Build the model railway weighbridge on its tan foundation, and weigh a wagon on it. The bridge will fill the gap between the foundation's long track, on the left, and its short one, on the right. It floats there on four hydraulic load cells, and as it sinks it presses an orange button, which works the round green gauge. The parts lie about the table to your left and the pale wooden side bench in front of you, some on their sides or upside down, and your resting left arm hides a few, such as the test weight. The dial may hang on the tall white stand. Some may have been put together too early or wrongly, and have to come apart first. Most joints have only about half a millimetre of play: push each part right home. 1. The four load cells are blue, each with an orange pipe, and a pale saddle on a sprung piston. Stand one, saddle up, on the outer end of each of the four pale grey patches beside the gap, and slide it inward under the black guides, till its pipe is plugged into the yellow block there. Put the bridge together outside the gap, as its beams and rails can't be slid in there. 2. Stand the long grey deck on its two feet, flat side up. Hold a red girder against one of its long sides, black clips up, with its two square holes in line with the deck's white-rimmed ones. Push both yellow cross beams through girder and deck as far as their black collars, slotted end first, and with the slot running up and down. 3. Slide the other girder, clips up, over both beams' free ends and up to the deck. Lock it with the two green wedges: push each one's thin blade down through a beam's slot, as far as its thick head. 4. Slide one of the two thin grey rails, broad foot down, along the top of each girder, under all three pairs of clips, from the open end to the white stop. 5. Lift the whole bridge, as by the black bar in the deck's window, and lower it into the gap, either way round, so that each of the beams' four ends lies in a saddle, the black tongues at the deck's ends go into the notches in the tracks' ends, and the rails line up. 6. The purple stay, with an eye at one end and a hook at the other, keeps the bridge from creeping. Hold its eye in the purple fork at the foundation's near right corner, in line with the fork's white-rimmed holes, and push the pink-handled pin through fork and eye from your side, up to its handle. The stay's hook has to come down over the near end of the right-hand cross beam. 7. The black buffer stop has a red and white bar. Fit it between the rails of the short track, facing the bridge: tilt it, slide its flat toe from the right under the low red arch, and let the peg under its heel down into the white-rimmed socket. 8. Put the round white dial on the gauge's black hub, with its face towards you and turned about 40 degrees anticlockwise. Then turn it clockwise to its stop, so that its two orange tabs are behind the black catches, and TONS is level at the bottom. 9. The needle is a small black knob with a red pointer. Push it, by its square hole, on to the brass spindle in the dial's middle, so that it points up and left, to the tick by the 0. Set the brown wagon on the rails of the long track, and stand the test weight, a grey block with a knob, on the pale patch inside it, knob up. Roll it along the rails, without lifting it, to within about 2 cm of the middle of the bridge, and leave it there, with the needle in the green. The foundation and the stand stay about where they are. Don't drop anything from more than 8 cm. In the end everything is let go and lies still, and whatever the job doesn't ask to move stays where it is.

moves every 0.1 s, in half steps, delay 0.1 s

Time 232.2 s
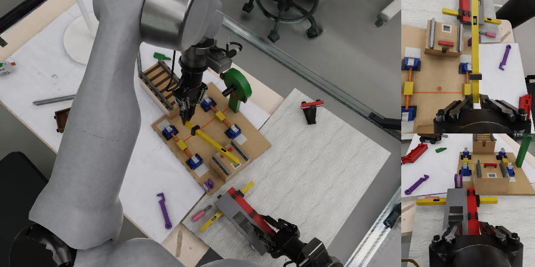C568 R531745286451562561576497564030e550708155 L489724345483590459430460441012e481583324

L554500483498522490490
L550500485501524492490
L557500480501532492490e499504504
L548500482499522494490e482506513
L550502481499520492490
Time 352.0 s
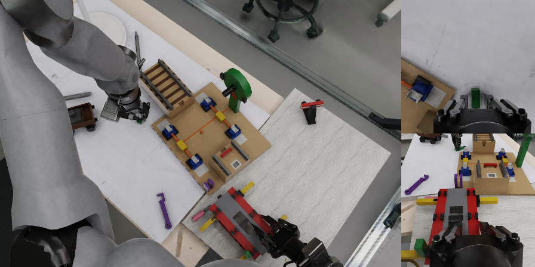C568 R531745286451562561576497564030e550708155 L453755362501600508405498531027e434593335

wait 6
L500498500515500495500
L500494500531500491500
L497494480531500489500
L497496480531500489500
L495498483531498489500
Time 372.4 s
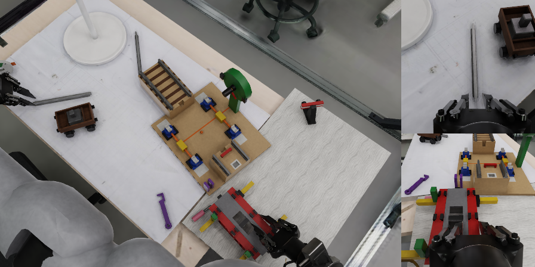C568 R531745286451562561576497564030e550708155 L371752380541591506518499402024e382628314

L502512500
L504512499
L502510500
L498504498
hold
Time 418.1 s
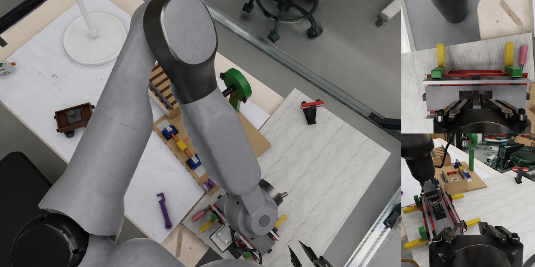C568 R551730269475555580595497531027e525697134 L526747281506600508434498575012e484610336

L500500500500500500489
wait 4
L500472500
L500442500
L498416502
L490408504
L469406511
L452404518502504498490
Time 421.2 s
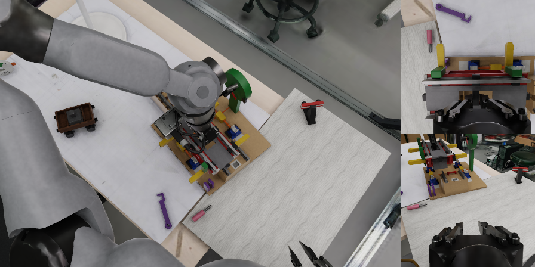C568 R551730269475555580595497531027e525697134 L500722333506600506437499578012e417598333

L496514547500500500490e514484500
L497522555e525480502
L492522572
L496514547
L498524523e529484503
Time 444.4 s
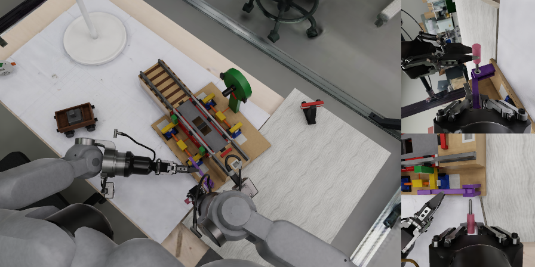C568 R488746300474592529557539428014e589681232 L498738317598519497482594528011e371669273

L496506503
L496504503
L496504503
L496504503
L498504502
L498504502
L498504502
L498504502
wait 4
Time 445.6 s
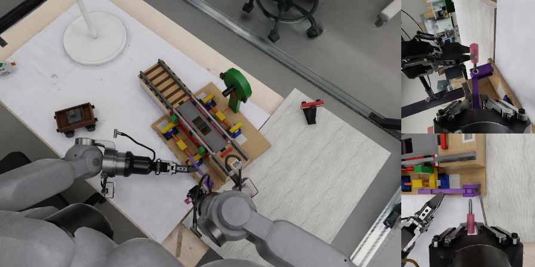C568 R488746300474592529557539428014e589681232 L497739317598520497481594528011e372670272

L502494498
L503492495
L503494495
L502496498
hold
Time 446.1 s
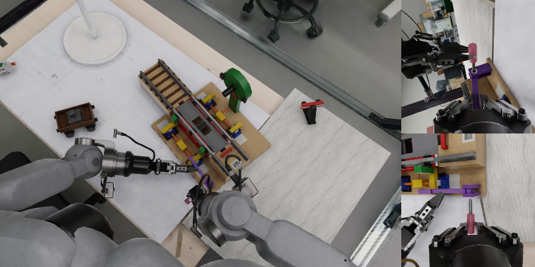C568 R488746300474592529557539428014e589681232 L497739317598520497481594528011e372670272

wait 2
R502502502
R505502505502498498490
R510502509
R512500510
R512500508
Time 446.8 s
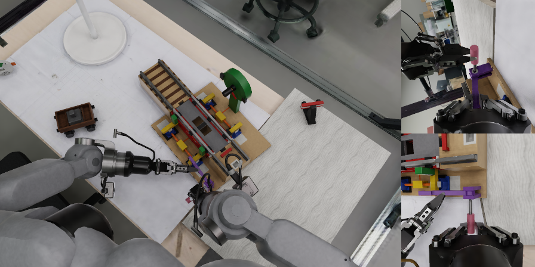C568 R489746301475592529559538429014e590680232 L497739317598520497482594528011e372670272

R512500510
R514500510
R516500511
R514500512
R512500512
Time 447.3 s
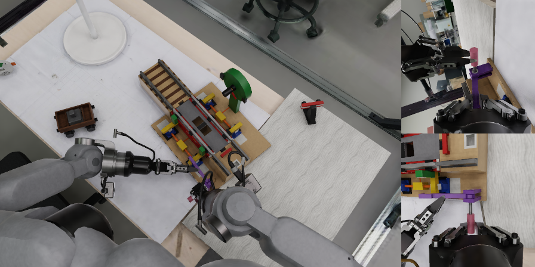C568 R490746302474592528559539429014e590680231 L497739317598520497482594528011e372670272

R512502512
R512502512
R512500512
R512500510
R507500507
R505500503
R505500503
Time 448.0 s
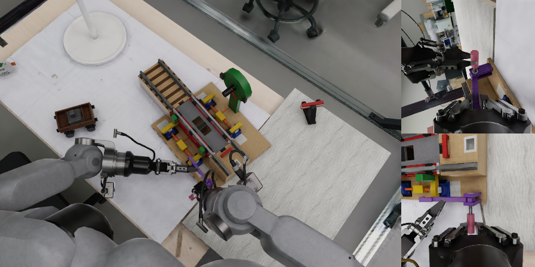C568 R491746303474592529559538429014e590679231 L497739317598520497482594528011e372670272

R505500503
R504500501
hold
R502500502 L500504500493500495490
R500500500 L498506502486500488490
L498508502484500487490
L498508502484498489490
R500500498 L500508502486498488490e518536489
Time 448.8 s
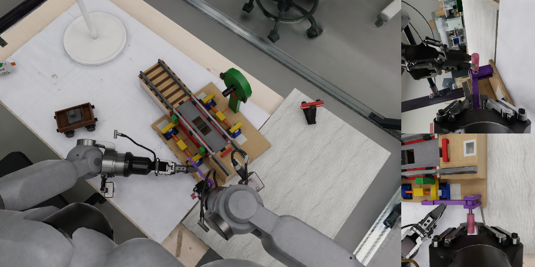C568 R492746304475592530558539429014e591679231 L497740317599513495488597519011e374674273

L500508502486500488490e520538488
L500504502493500493490
hold
hold
hold
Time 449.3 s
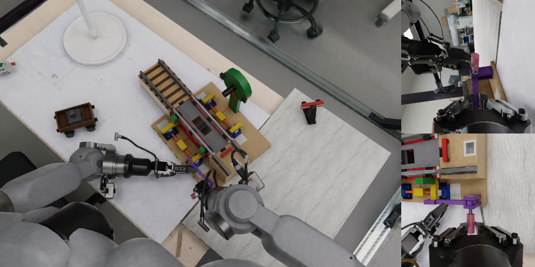C568 R492746304475592529558539429014e591679231 L497741318600507495494599512011e377679271

L500500502500500500514
L500500502500500500513
L500500502500500500510
hold
hold
hold
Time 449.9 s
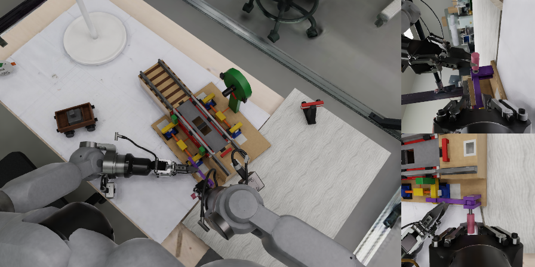C568 R492746304475592529558539429014e591679231 L497741318600506495494599512022e377679271

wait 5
R502500502
R503500504498498500490
R507500507
R512502510
R512500512
R514500512
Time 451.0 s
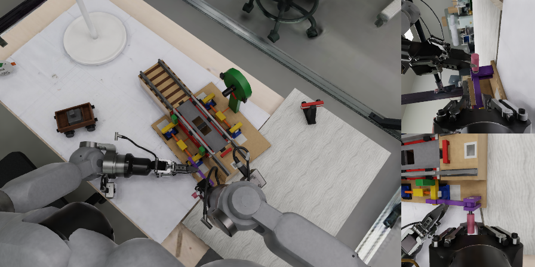C568 R493746304474592528559538429014e591679231 L497741318600506495494599512022e377679271

R510502509e498508490
R510502509e499510492
R508502509
R507502507
R507502507
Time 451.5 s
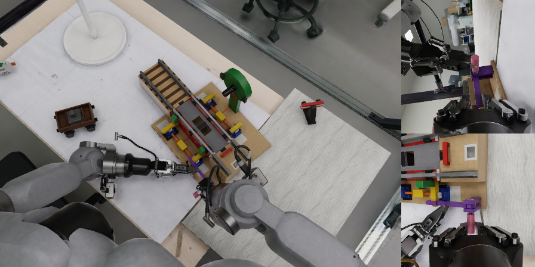C568 R494746304474592527560538429014e591680230 L497741318600506495494599512022e377679271

R507500507
R505500507
hold
hold
R500500500502500500514
R500500500502500500512
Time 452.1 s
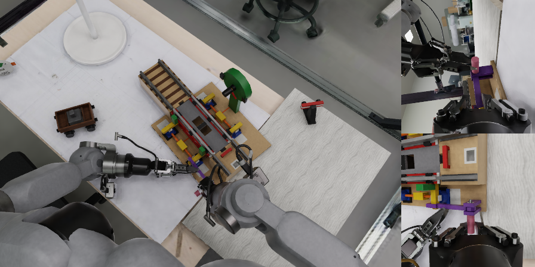C568 R495746305474592528559538429014e591680230 L497741318600506495494599512022e377679271

R500500500500500500509
R495500497
R495498497
R495498497
R496498499
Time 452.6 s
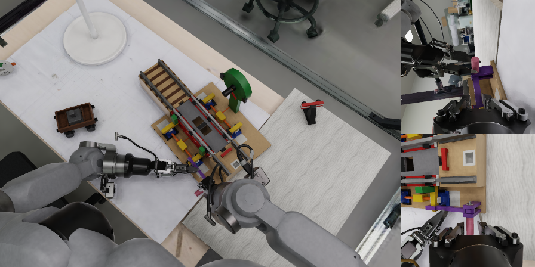C568 R495746306475592529559538429024e591679230 L497741318600506495494599512022e377679272

hold
hold
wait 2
R507480493 L486498500
R512464488 L474496500
R515460491 L468498503
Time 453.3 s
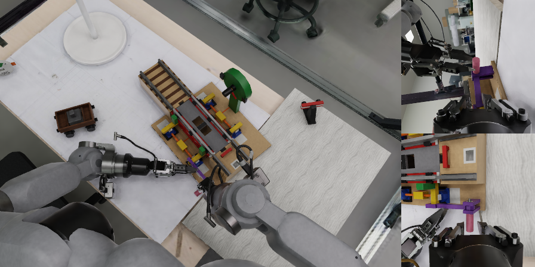C568 R495744304475593528559538429024e592679230 L495740318600506494495599512022e376678272

R511470494 L474498502
R508484497 L478498502
R504494501 L478498502
L480500503
R504500501 L484500503
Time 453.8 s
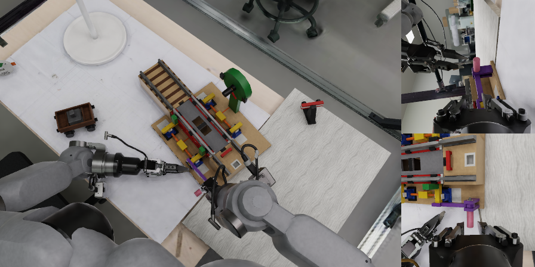C568 R497739303474592528559538429024e594677229 L489739318600506494494599512022e374675272

L486500502
L486498502
L486498502
L488500502
L492500501
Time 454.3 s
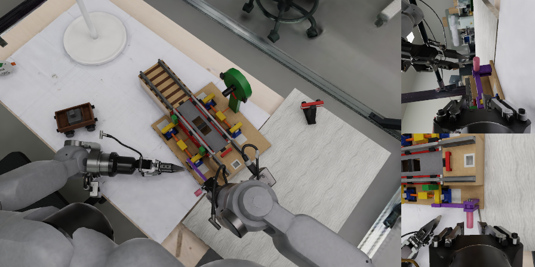C568 R497739303475592528559538429024e594677229 L486739319600506494494599512022e373673272

L496500501
hold
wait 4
R503498504502498500500e502494502
R508492513507494495500e510480509
R518488521512488488500e515460518
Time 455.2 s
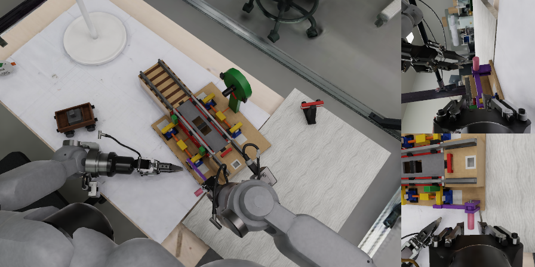C568 R498738304475592530560539430024e595674229 L486739319600506495494599512022e373673272

R523480530519482483500e522438525
R531474537523478480500e525416528
R541468538526474475500e527396528
R553464540527470469500e527380526
R561462534525468465500e520366521
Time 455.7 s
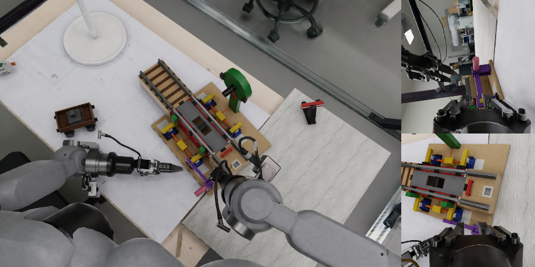C568 R506732314484588545578539451024e600655235 L486739319600506495494599512022e373673272

R570458533523468466500e514356512
R580456527520466464500e506348501
R590454519518468460500e496344490
R597450512514472461500e484346480
R602448503510476462500e476352468
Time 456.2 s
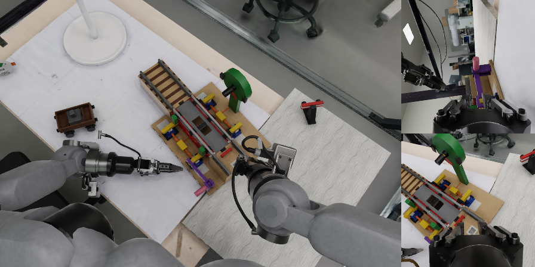C568 R525720321495581559597517484024e602617236 L486739319600506495494599512022e373673272

R607446498508480462500e469360459
R606446490504482467500e463372451
R603446485501486469500e460388446
R598448481499492472500e459404448
R584452480500496478500e461422452
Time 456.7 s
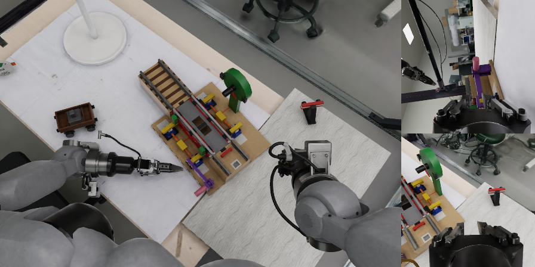C568 R552706320508577563599488501024e594585225 L486739319600506495494599512022e373673272

R568460480499498482500e466440457
R550472483498498488500e474458468
R531484489499498492500e484476480
R515496493e495492493
R504502497
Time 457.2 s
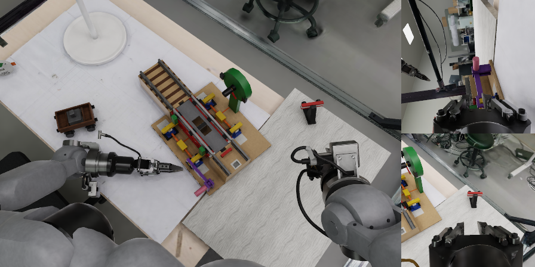C568 R564698317516576563597476504024e587572217 L486739319600506495494599512022e373672272

R504502497
R504502497
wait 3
L500454500500500500516
L500406500500500500516
L501382496500502500511
L503384493e467388522
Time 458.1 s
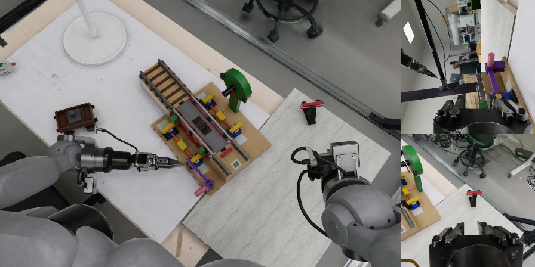C568 R565698316516576563597476504024e587572216 L485727320600507496494599512037e369664271

L503384493e474382525
L502388487
L500388490
L501384496e490414477
L502430498e496434501
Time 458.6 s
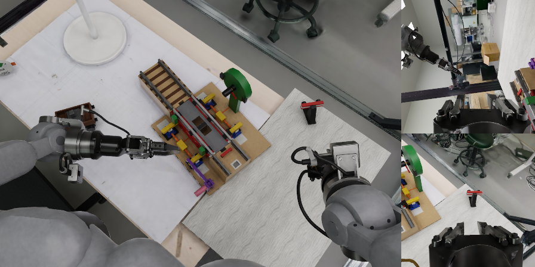C568 R565698316516576563597476504024e587572216 L485698319600506495494599511038e363642270

L503484491
hold
hold
L500498502e500498500
L497498507502498502500e500492502
L492500514505498505500e500484502
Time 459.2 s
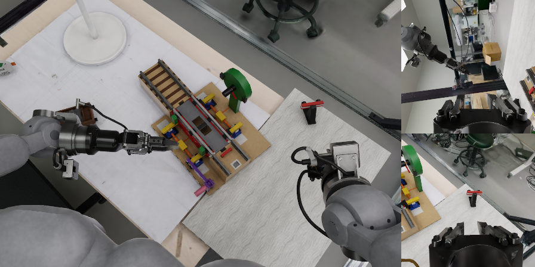C568 R565698316516576563597476504024e587572216 L485692319600507495494599512038e363634270

L489500520506498509500e501476504
L486498527508496511500e501470508
L483496531510496512500e502462510
L483496533513498514500e504458513
L486494539515498514500e507454519
